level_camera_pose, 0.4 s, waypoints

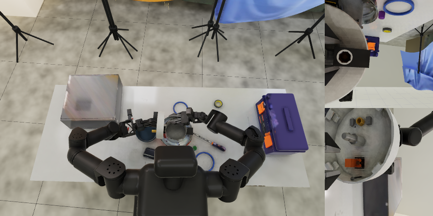R 53 1203 419, -95 32 5, 6 0 100, 28. L -55 1202 402, 96 4 27, 2 -100 8, 34. Camera 1404, 0 92 38, 100 0 0
R513801355405532505506500600028 L486800350596504527502400508034

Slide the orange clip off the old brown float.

R501802356403524507508501600028 L486800350596504527502400508000
